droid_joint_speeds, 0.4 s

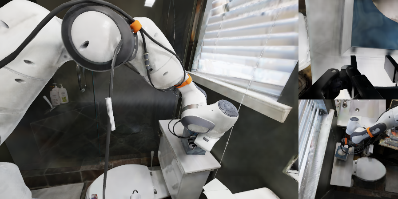R joints -65 38 -3 -98 44 142 71, 325 -647 98, 43 -7 -90, 11 -99 13, 45. Camera -182 -355 558, 93 -2 -38, 1 -100 8

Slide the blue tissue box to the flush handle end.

[0.24, 0.13, 0.03, 0.20, -0.07, 0.06, 0.14, 0.49]
